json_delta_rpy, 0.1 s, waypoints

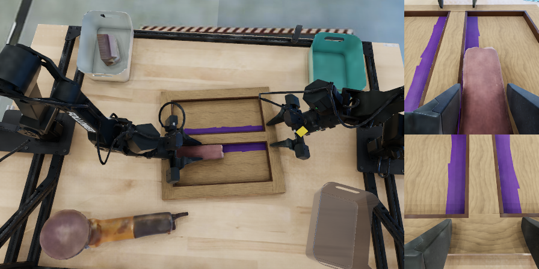R 29 -165 35, -9 71 -70, 99 12 0, 57. L -35 43 39, 10 -89 -44, -99 -12 0, 38. Camera -276 25 795, 36 1 -93, 6 -100 1

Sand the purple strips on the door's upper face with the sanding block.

{"right": {"position": {"x": -0.1, "y": -0.1, "z": 0.0}, "rotation": {"roll": -0.3, "pitch": 0.1, "yaw": 0.0}, "grip": 0.70}, "left": {"position": {"x": 13.0, "y": 0.4, "z": 24.5}, "rotation": {"roll": -0.2, "pitch": 0.1, "yaw": 0.1}, "grip": 0.00}}
